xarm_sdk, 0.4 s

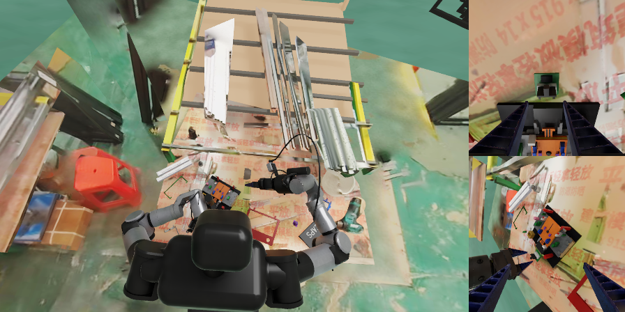R 386 -144 226, 22 70 -68, 20 -71 -67, 102. L 266 102 59, 0 0 -100, 46 89 0, 51. Camera 10 -49 1379, 42 1 -91, 5 -100 1
right.set_servo_cartesian([386.3, -143.9, 226.2, -135.3, -17.2, -0.8])
right.set_gripper_position(842)
left.set_servo_cartesian([265.7, 101.6, 59.2, -179.9, 0.2, 152.3])
left.set_gripper_position(420)

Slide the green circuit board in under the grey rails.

right.set_servo_cartesian([386.2, -144.0, 226.0, -135.4, -17.3, -0.7])
right.set_gripper_position(848)
left.set_servo_cartesian([266.1, 102.5, 35.4, -179.9, 0.1, 152.3])
left.set_gripper_position(423)
